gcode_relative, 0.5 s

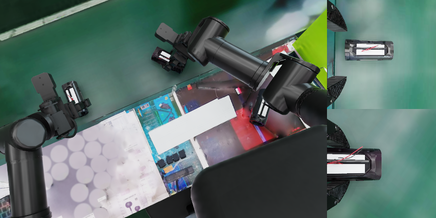R 523 -130 23, 31 22 -93, 58 -81 0, 59. L 467 284 134, 37 -1 -93, -3 -100 0, 81. Camera 158 75 978, 19 -9 -98, -44 -90 0

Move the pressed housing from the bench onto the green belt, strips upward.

T1 G91 G1 X0.0 Y0.2 Z1.2 A0.0 B0.0 C0.0 S81.3
T2 G91 G1 X0.0 Y0.0 Z0.0 A0.0 B0.0 C0.0 S80.7
